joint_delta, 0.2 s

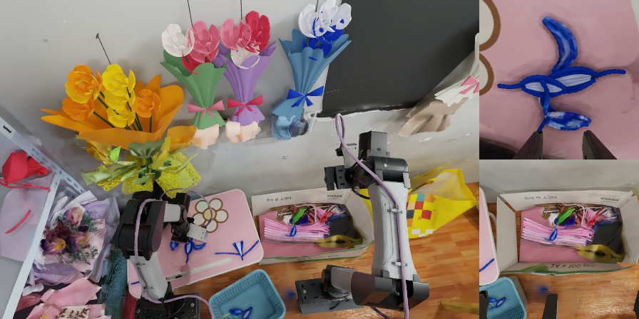R joints -14 75 89 -79 -6 -11, 272 -324 771, 44 -1 -90, -2 -100 0, 90. L joints -10 113 46 -23 -1 96, 267 231 410, -1 2 -100, -96 28 1, 25. Camera -93 12 1455, 57 -3 -82, -10 -99 -3

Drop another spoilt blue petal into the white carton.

L504503502505501507499
